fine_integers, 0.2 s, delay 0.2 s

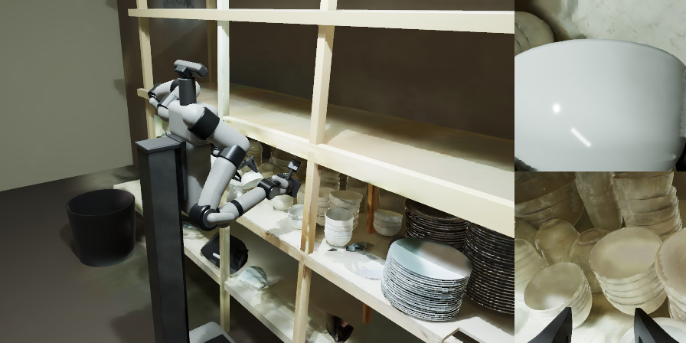R 402 -98 218, 84 50 -21, 44 -85 -28, 34. L 355 150 181, 53 -35 -77, -45 66 -60, 85. Camera -761 -1414 906, 56 75 -34, 80 -60 0
40242,-9801,21790,-20978,-2667,-15627,3418,35537,14995,18130,-8795,24785,-7478,8535

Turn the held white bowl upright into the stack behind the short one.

38293,-6666,23062,-18064,-1495,-15098,3558,36261,11170,20193,-10177,23998,-11298,4457
